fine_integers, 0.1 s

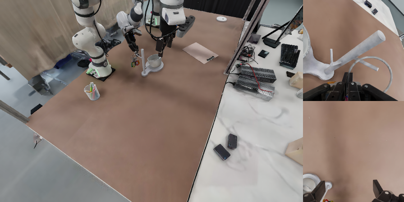R 613 -584 453, -7 1 -100, -4 -100 0, 88. L 270 -357 182, 67 -43 -60, 3 -80 60, 4. Camera 859 -1144 868, -30 51 -81, 87 49 -2
61340,-58368,45330,-31333,673,1072,8791,27013,-35688,18224,23596,3453,9026,448

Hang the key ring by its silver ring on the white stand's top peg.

61339,-58372,45331,-31333,675,1073,8793,27290,-35931,17536,23396,2952,9119,0
